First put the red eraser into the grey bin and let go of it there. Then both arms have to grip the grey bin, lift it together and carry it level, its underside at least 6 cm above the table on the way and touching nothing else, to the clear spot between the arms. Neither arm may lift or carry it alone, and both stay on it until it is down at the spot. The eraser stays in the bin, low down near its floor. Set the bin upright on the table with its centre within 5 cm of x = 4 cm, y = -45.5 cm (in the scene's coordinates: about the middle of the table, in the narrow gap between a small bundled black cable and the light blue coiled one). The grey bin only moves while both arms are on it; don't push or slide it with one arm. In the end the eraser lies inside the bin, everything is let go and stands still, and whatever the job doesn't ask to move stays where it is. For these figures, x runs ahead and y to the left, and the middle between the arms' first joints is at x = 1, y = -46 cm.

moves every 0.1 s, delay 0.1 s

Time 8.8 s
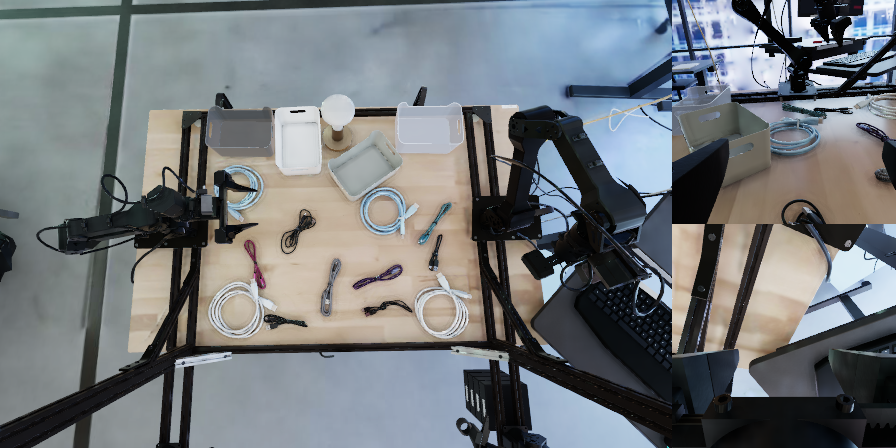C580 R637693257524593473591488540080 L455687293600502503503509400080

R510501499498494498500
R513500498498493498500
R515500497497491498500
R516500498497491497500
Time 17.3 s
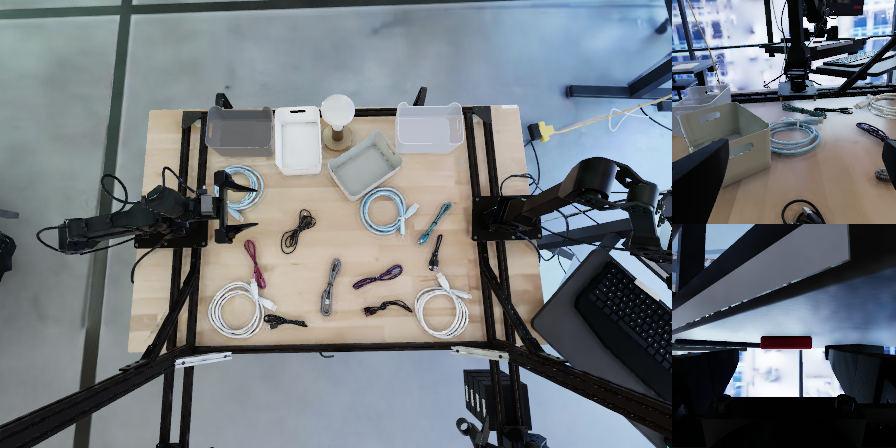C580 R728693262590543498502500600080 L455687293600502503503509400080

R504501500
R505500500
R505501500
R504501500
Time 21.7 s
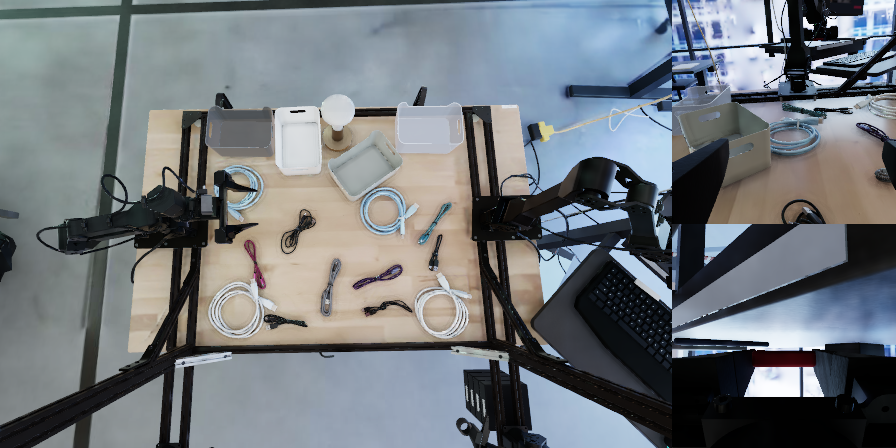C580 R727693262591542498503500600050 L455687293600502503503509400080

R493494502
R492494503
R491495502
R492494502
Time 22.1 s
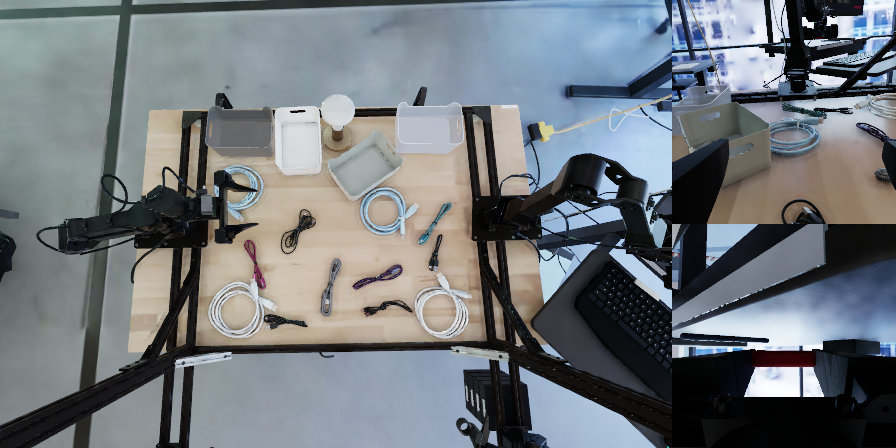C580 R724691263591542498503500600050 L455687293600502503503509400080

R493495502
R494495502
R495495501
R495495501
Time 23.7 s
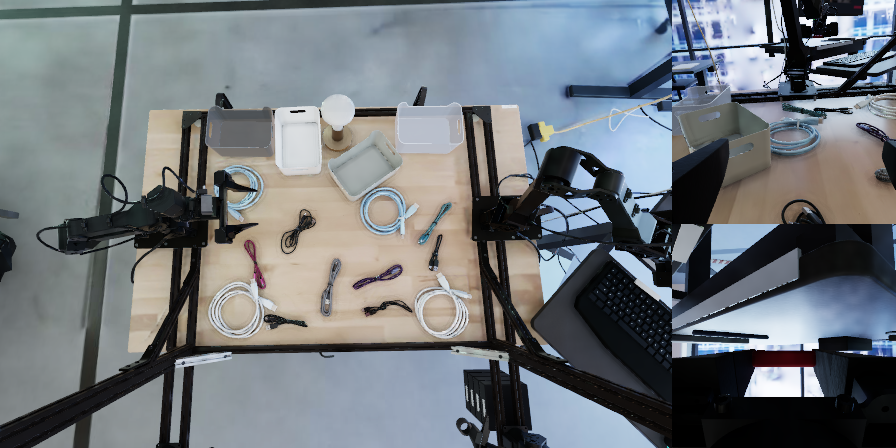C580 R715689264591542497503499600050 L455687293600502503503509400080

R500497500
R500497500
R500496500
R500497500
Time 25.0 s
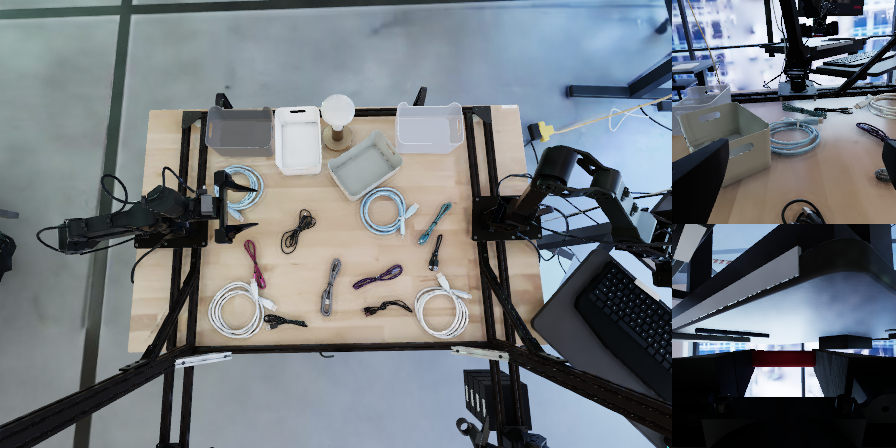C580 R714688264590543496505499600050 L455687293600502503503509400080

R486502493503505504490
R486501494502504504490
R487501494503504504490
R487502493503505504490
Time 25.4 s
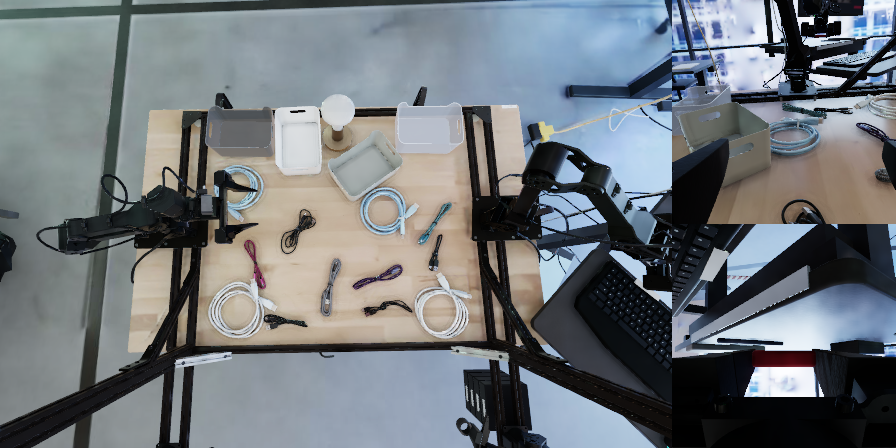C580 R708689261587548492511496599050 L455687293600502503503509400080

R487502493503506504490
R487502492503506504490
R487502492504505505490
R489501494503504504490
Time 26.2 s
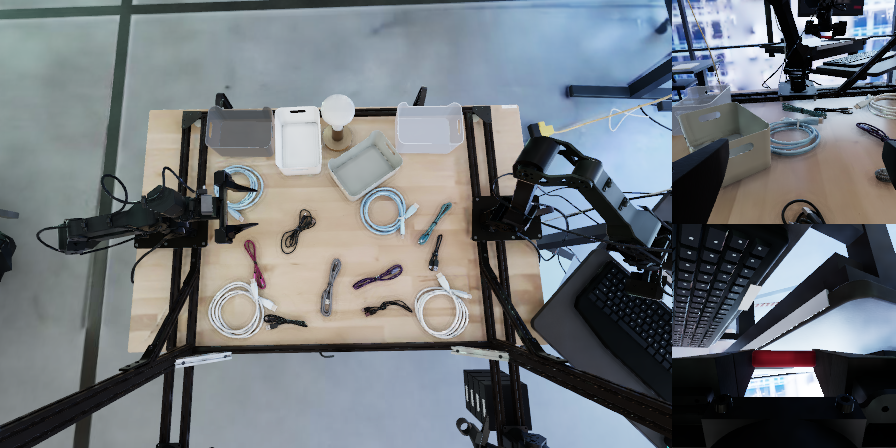C580 R698690255579559485526490596050 L455687293600502503503509400080

R486502493504506504490
R490501495503504503490
R489501497502504503490
R487501497503505504490
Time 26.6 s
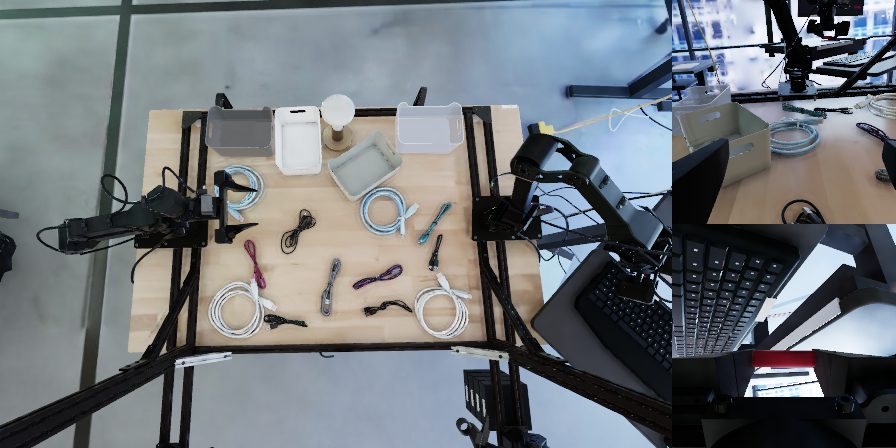C580 R693691253575564482533488594050 L455687293600502503503509400080

R485502496504506505490
R485502496504506505490
R485502496504506504490
R490501497502504503490
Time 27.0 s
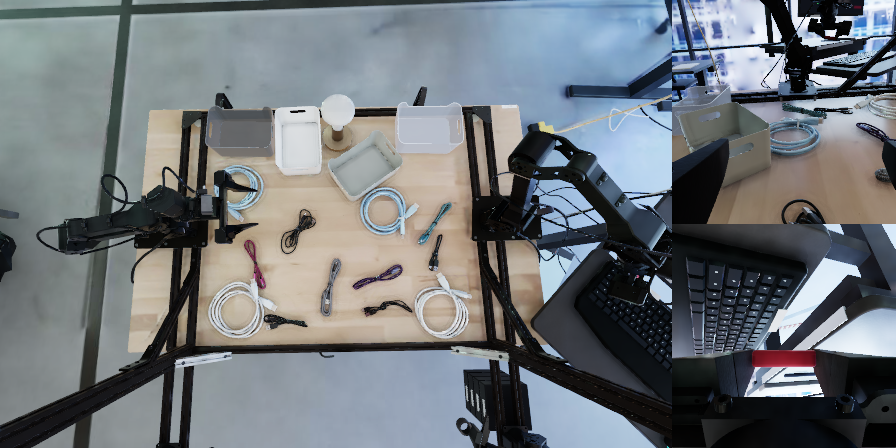C580 R688691252569569480540486590050 L455687293600502503503509400080

R490500498502504503490
R487500498503505503490
R484501498504506504490
R485500498504506504490
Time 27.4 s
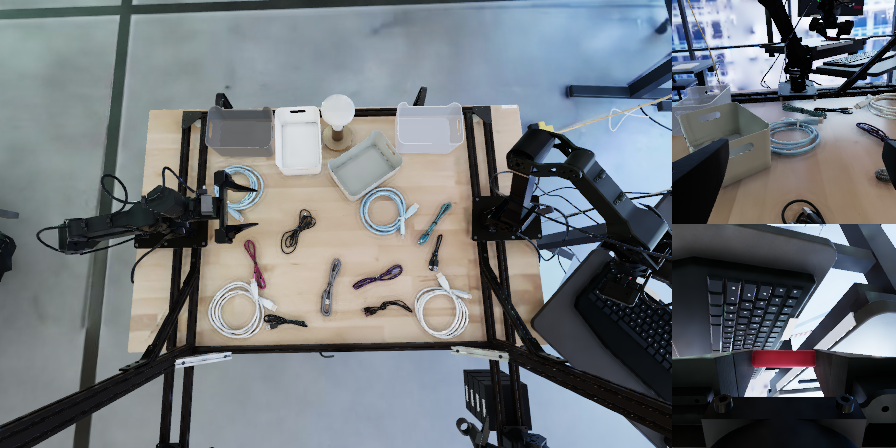C580 R683692251565573478547485587050 L455687293600502503503509400080

R485500498504506504490
R489501499502504503490
R489501499502504503490
R487500499503505503490
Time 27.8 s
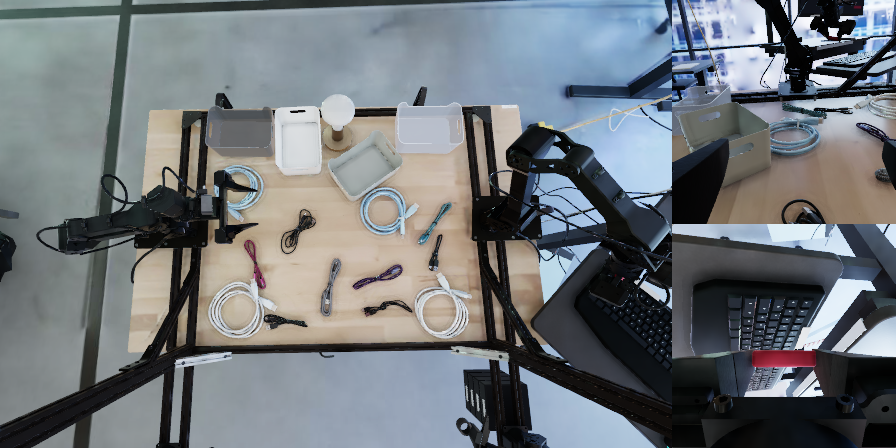C580 R677692250559577477554484583050 L455687293600502503503509400080

R485500499504506504490
R485501499504506504490
R485500499503507504490
R488500500502505503490
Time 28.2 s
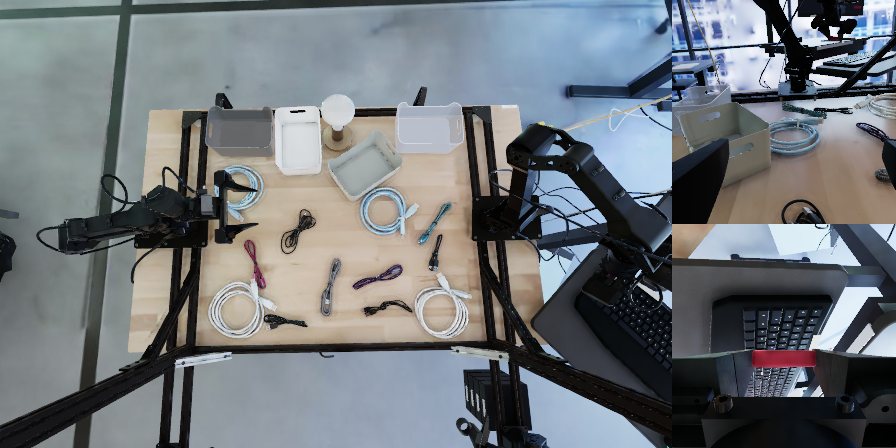C580 R672692250553581476561483578050 L455687293600502503503509400080

R488500500502505502490
R486500499503506502490
R485500499503507503490
R485499500503507503490
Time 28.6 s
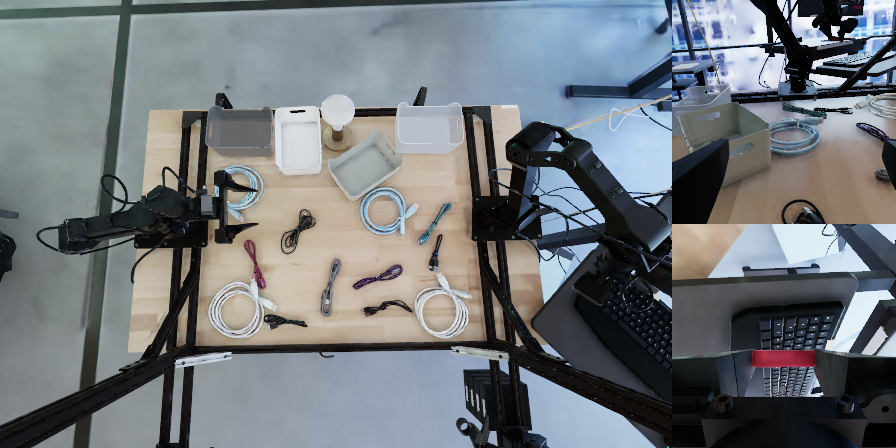C580 R666692249548584475567483572050 L455687293600502503503509400080

R485499500503506503490
R489500500502505503490
R490499500502505502490
R487499500503506502490
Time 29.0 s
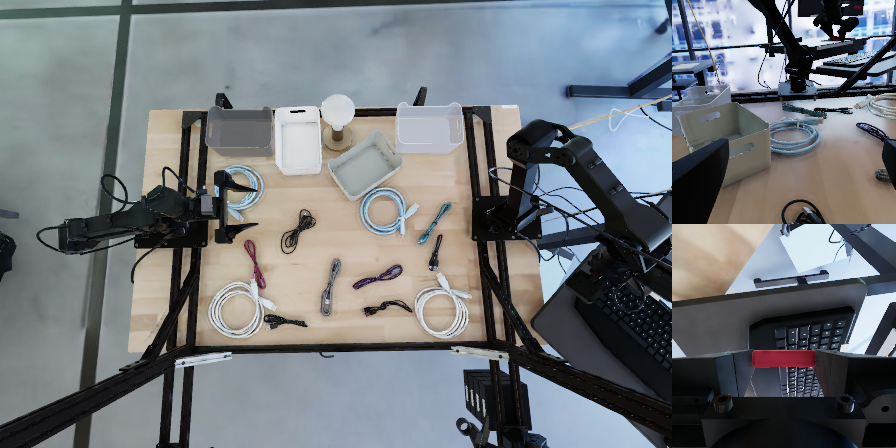C580 R661691249543587474573483566050 L455687293600502503503509400080

R484499500503507502490
R485500501503507503490
R485500500503508503490
R490499500502505502490
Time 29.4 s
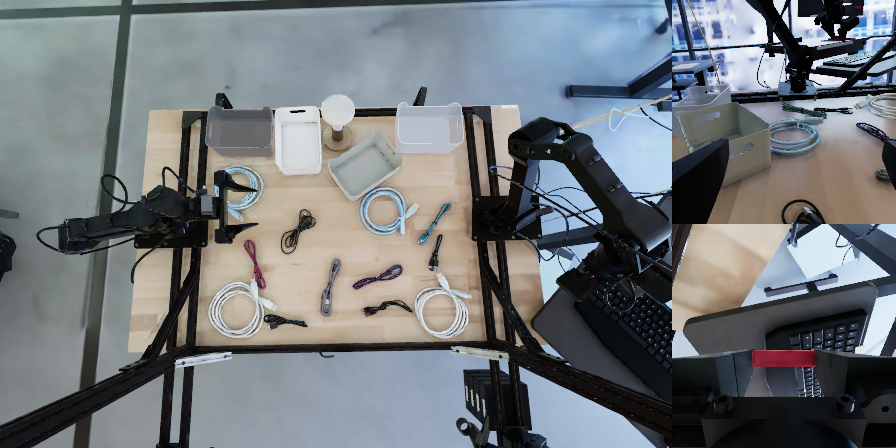C580 R655691249537589474580484558050 L455687293600502503503509400080

R490499500501505501490
R488499501502506502490
R485500501503508502490
R485500501503508502490
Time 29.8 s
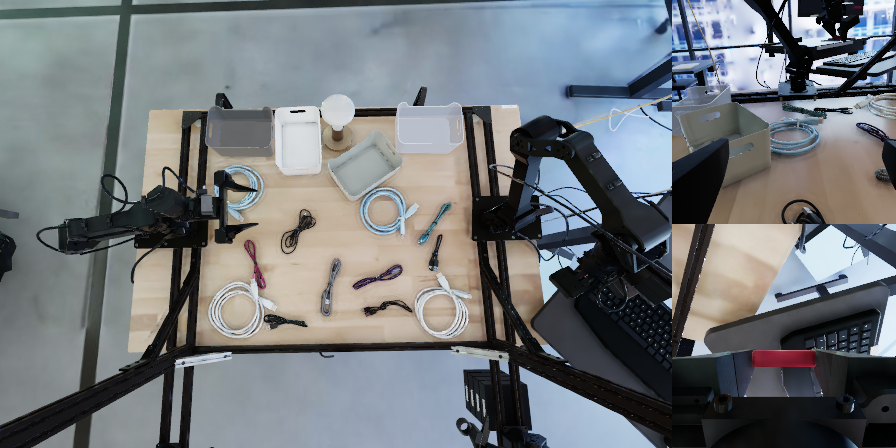C580 R651691250533591474585484551050 L455687293600502503503509400080

R486500500502508502490
R486499500502508502490
R485499501502509502490
R484499501502509502490
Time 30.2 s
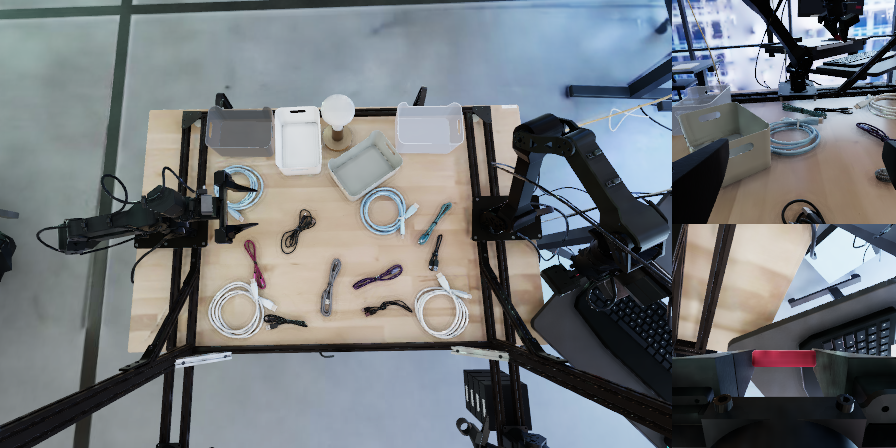C580 R645690250527592473590485541050 L455687293600502503503509400080

R484499501502509502490
R487499500501507502490
R488500501502508502490
R487499501502509502490
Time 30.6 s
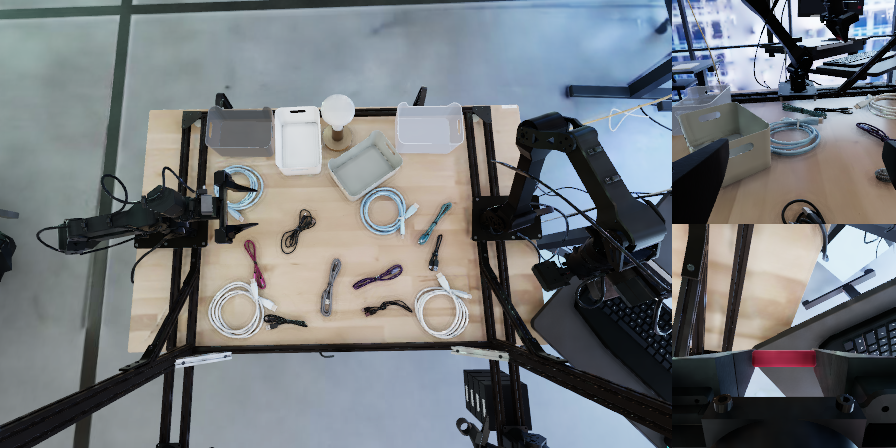C580 R639690250521594473595487530050 L455687293600502503503509400080

R485499501502510501490
R484500501502509501490
R489500501501507501490
R490500501501507502490
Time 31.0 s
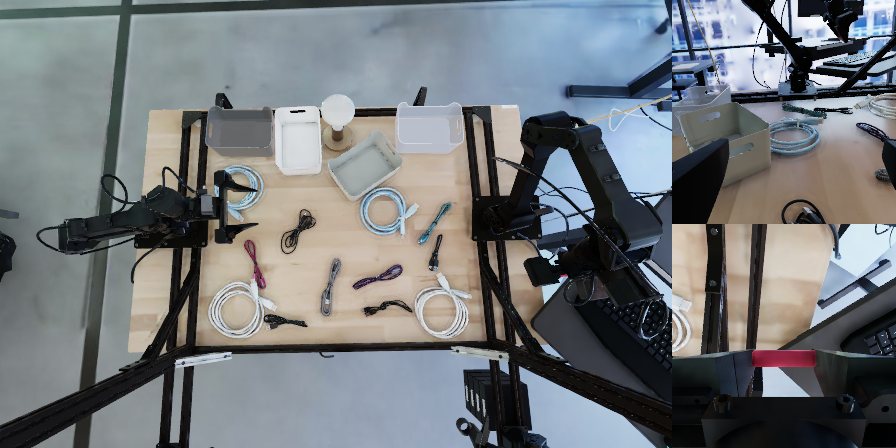C580 R634690250516595473598488517050 L455687293600502503503509400080

R487499501501508502490
R484500501501510502490
R484499501501511501490
R490500501501507501490
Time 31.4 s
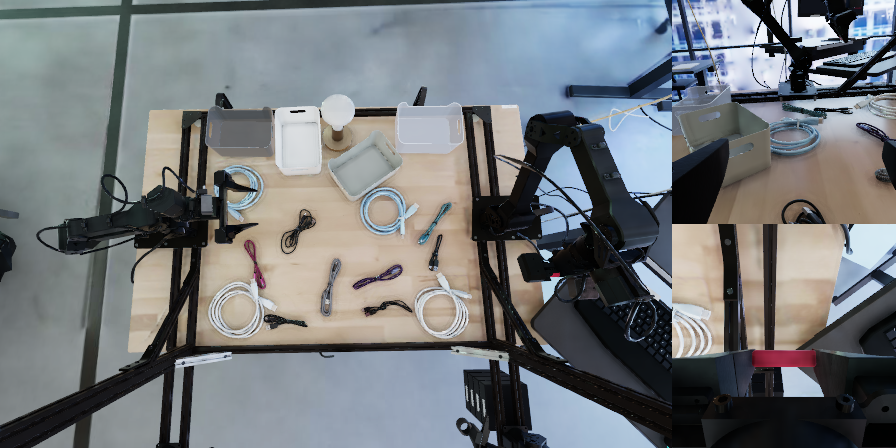C580 R629689250511595472599490506050 L455687293600502503503509400080

R490500501501507501490
R488500501501508501490
R485500502501511501490
R485500501500510502490
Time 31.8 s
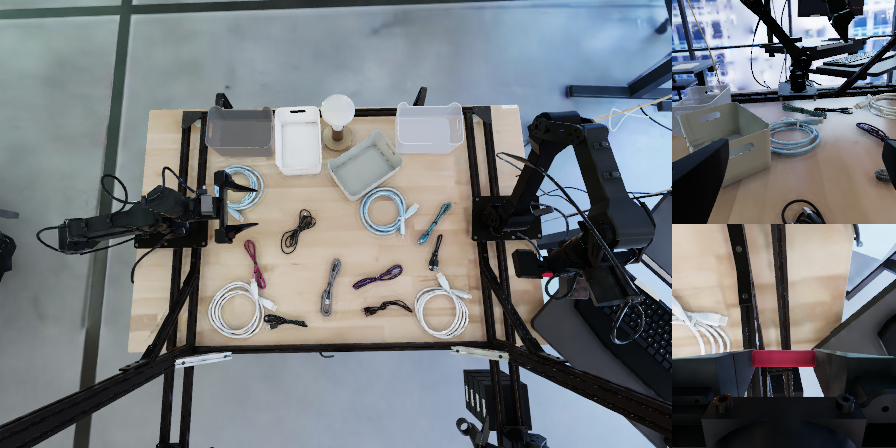C580 R624689251506596473599492494050 L455687293600502503503509400080

R485499501500510502490
R485500502500511502490
R485500502500511501490
R485500502501510501490
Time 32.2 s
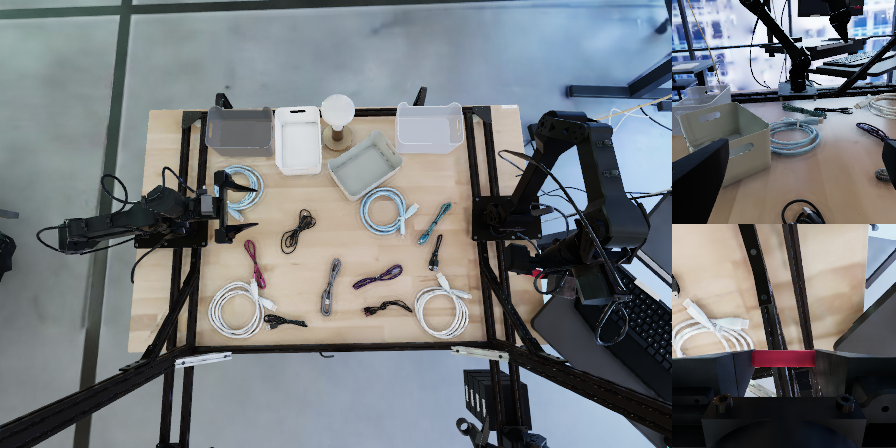C580 R618689251500596472598494480050 L455687293600502503503509400080

R485500502501510501490
R485500503501510501490
R485500503500511501490
R486500503500511501490
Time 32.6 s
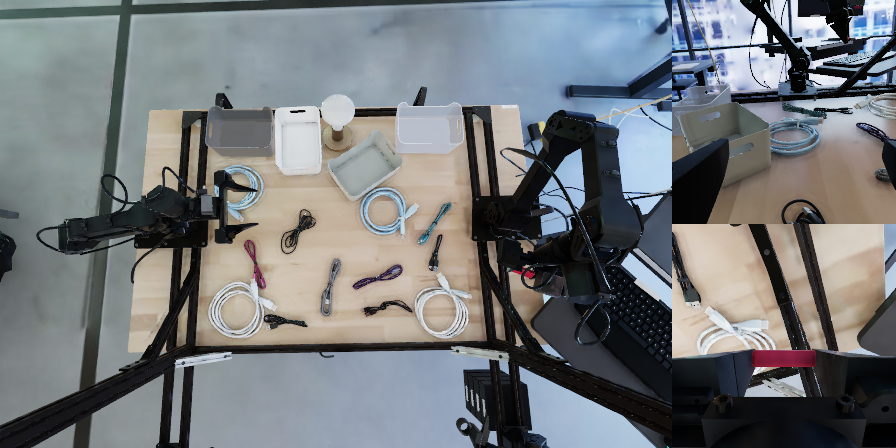C580 R612689252495596473594496466050 L455687293600502503503509400080

R486500503501511501490
R485499504501511502490
R484499504501511502490
R485499504501510501490
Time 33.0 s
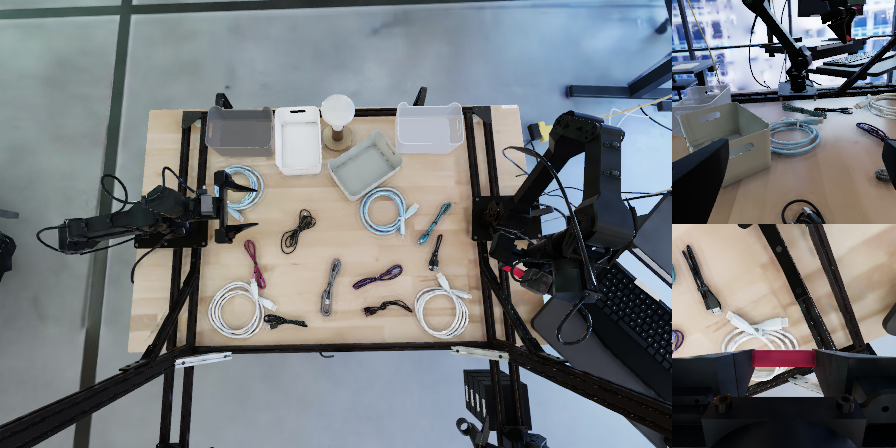C580 R607689253489596475588498452050 L455687293600502503503509400080

R486500505501510501490
R486499505501510501490
R486499505501511501490
R486499505501511501490
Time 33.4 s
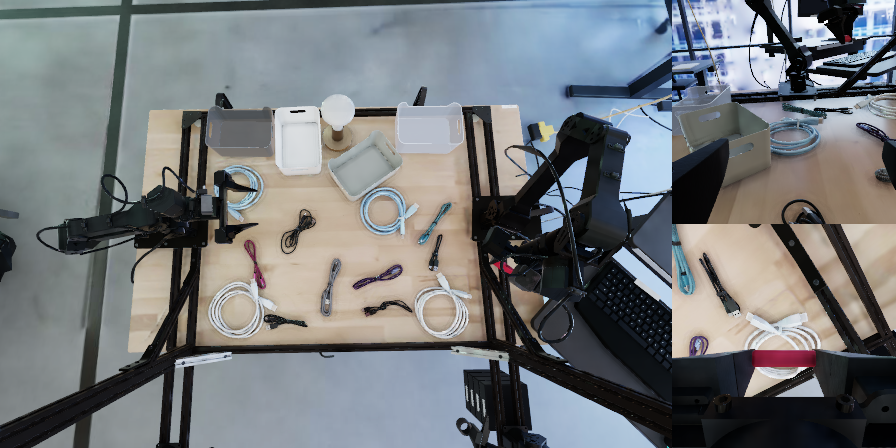C580 R601689255484596478580499441050 L455687293600502503503509400080

R486499506502510501490
R486499506502510500490
R486499506501510500490
R486499507501510501490
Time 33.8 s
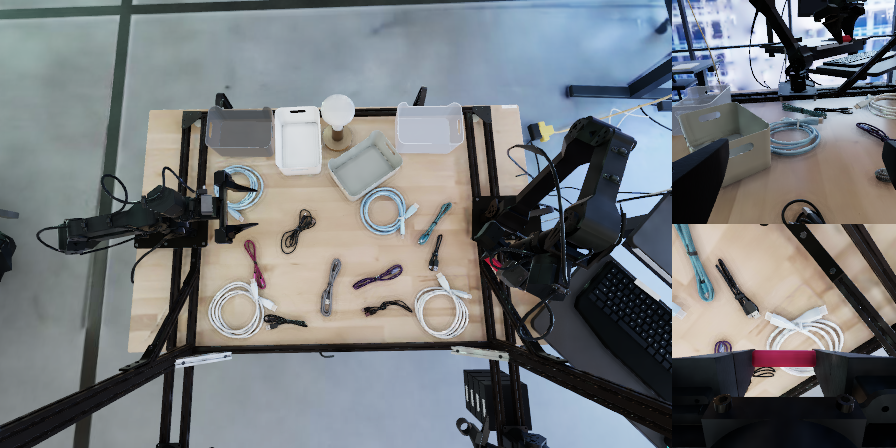C580 R596688257481597483571501430050 L455687293600502503503509400080

R491499504501507501490
R491499504501507500490
R489499506501508500490
R487499508502510501490
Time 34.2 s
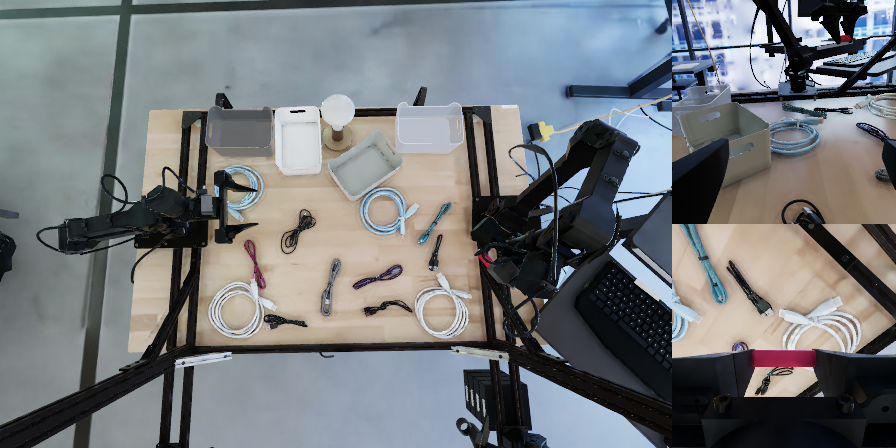C580 R591688259478597486563503422050 L455687293600502503503509400080

R487499507502510501490
R491499505501507500490
R491499506501506500490
R489499507501508500490
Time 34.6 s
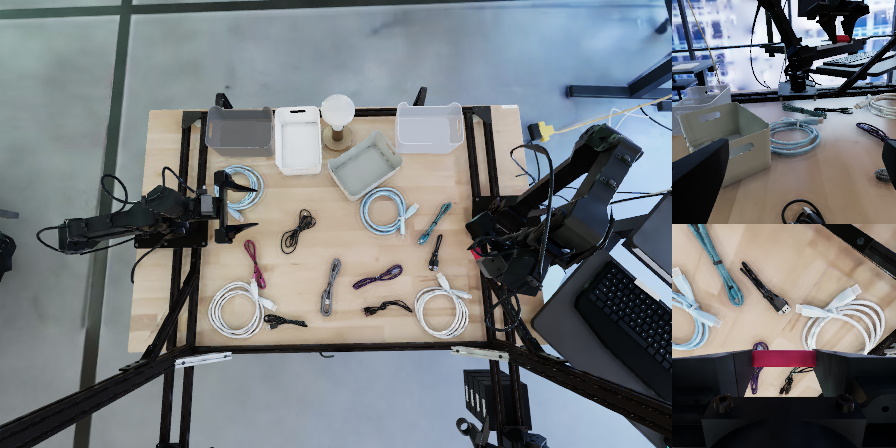C580 R587687261476597491553505415050 L455687293600502503503509400080

R488499509502510500490
R488499508502510500490
R490499506502507500490
R490499507502507500490 L501500502
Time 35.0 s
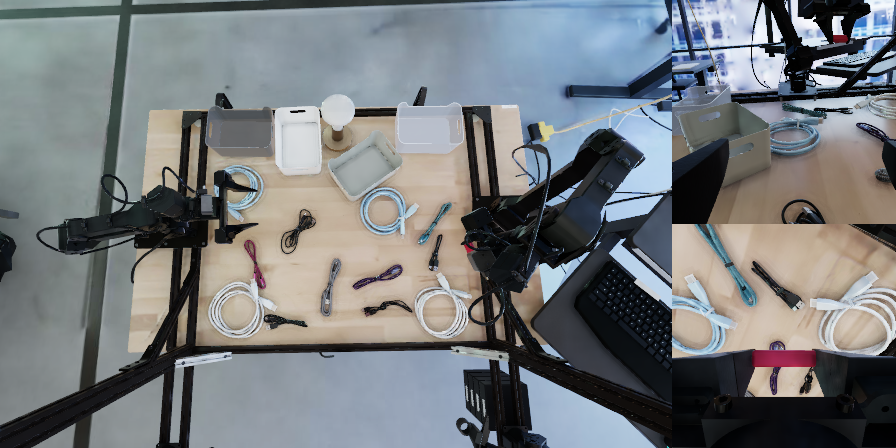C580 R582687264475597496543507410050 L455687293600502503503509400080

R489498508501508500490 L502501503
R488498509501509500490 L502501504
R488499509502509500490 L502501503500501501500
R490499507502508500490 L501501504
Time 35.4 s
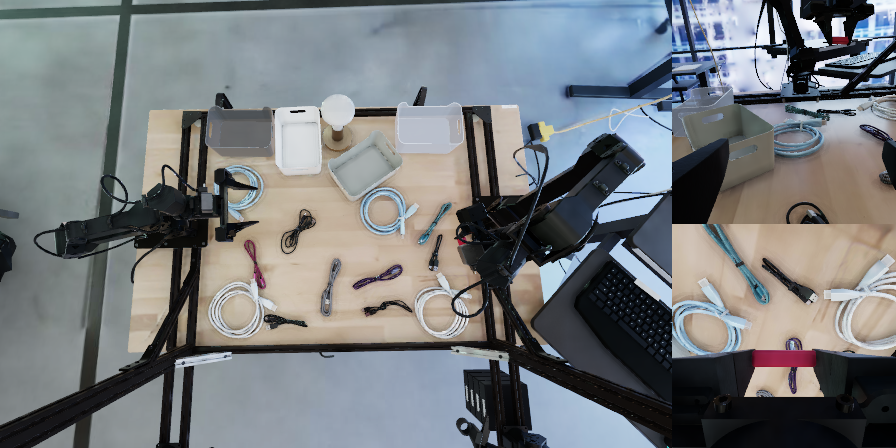C580 R578686267475597500533509406050 L455687295600502504504509400080

R491499508502507500490 L503501506
R490499510501508499490 L505501510499501501500
R489499511502509499490 L506501511
R488500510502509499490 L505501511500501502500
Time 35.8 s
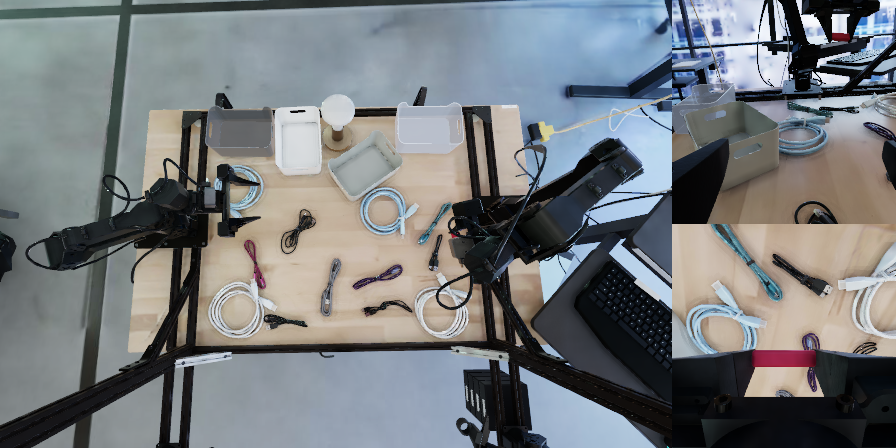C580 R574686270476597505522511403050 L457687298600503503503508400080

R490500509502508500490 L505502510
R490499510502508500490 L505501511499500502500
R490500510502507499490 L505502510
R489500510501508499490 L506501512499501501500
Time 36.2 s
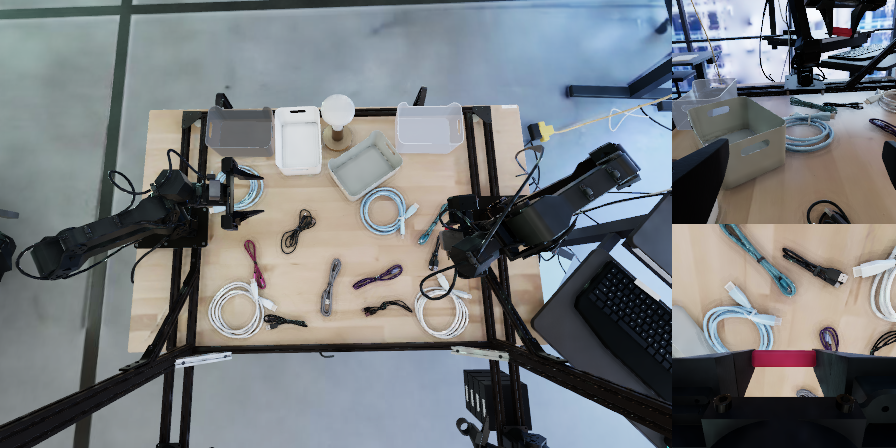C580 R570686274477597511511513402050 L459688302600506503502507400080

R489500511502508499490 L506501511500502501500
R489500511502508499490 L506501511500501502500
R493500507501505499490 L504500507
R494500507501505500490 L504500507
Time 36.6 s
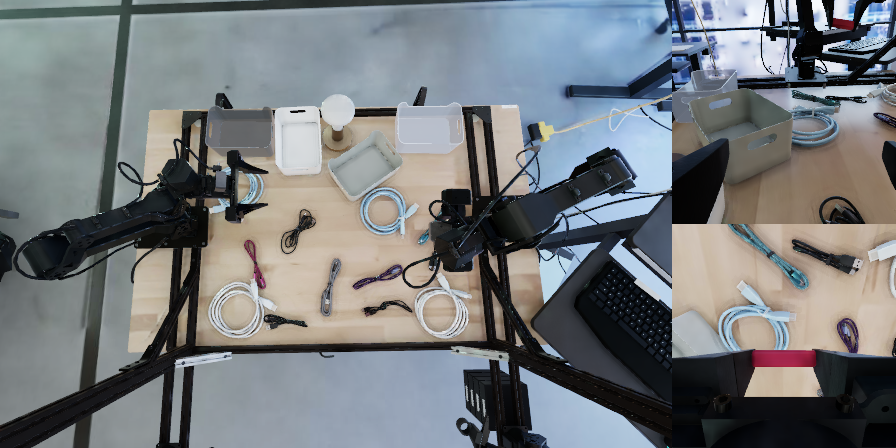C580 R565686278480597515501515401050 L461690306600509501500505400080

R492501510502506499490 L504501509499501501500
R491501512502508499490 L505501511
R490500512502508499490 L505501511500501502500
R490500512502508499490 L505501511
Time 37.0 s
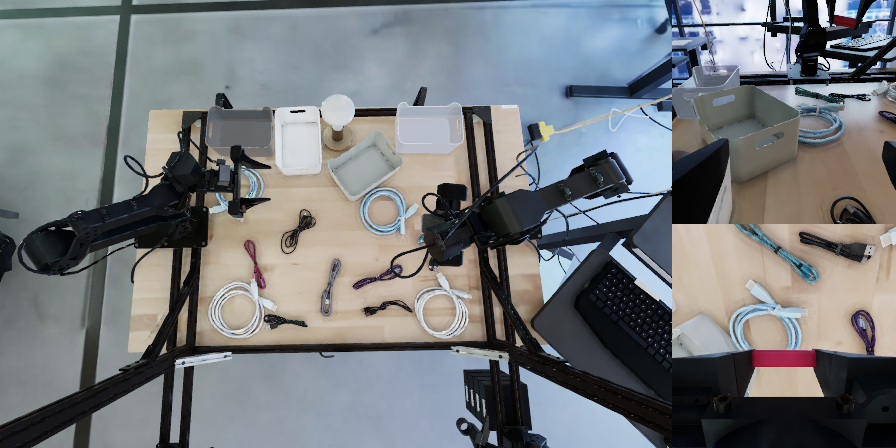C580 R562686281482597518493518402050 L462690310599511500500504400080

R492501509501506499490 L504500508
R493501509501506499490 L504501508500501501500
R492501511502506499490 L505501509499501502500
R492502512502507499490 L505501510
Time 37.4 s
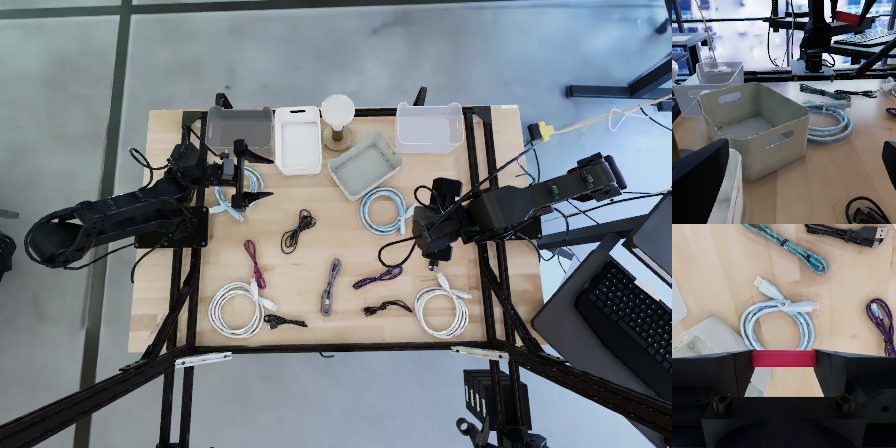C580 R559687285485597522485520403050 L464691314599513500499504400080

R492502512501507499490 L505501510
R491501512501507499490 L505501511500501501500
R491501512502506499490 L505500510
R492502512502506499490 L505501510500501502500
